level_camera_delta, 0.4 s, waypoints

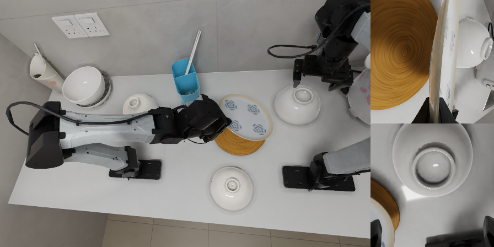R 298 555 343, 1 100 -2, 97 -1 -26, 93. L 38 594 258, 65 68 35, 60 -74 32, 7. Camera 727, -15 90 40, 99 16 0

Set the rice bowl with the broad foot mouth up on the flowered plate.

R507519515503498501501 L500493504502498498493
